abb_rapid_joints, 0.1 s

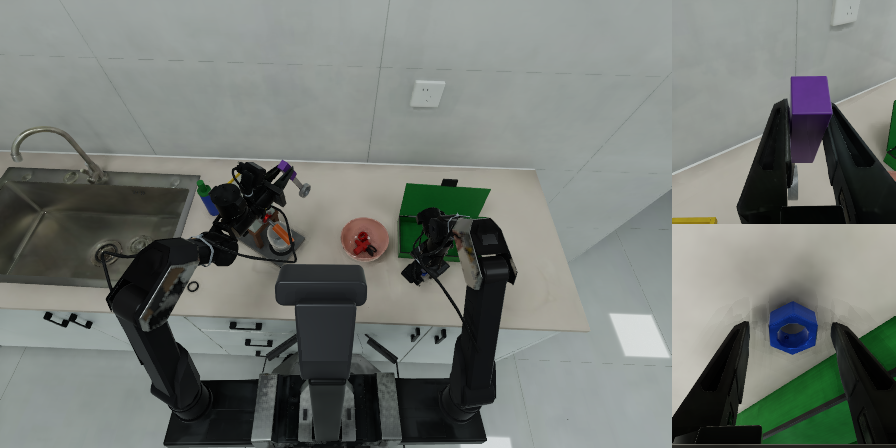R joints 7 117 -72 35 -2 -122, 337 -290 21, 0 0 -100, 77 63 0, 46. L joints -27 99 -58 -53 -8 4, 449 102 345, 83 -56 5, -56 -83 -1, 18. Camera -95 -14 981, 52 -1 -85, 0 -100 1
T_ROB_R: MoveAbsJ [7.3,117.0,-71.6,34.6,-2.4,-121.7], vmax, fine, tool0;
T_ROB_R: g_MoveTo 45.9;
T_ROB_L: MoveAbsJ [-27.3,98.9,-57.6,-52.8,-7.8,3.9], vmax, fine, tool0;
T_ROB_L: g_MoveTo 18.1;

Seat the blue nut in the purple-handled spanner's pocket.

T_ROB_R: MoveAbsJ [7.3,117.0,-71.5,34.5,-2.4,-121.9], vmax, fine, tool0;
T_ROB_R: g_MoveTo 42.0;
T_ROB_L: g_MoveTo 0.0;
